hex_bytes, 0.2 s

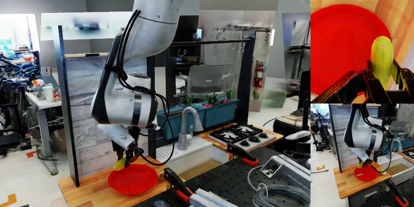R -118 447 752, -21 97 15, -80 -25 55, 32. Camera 517, 0 28 96, 100 0 0

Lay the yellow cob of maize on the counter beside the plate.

99D7DC7738D58555BCFF4
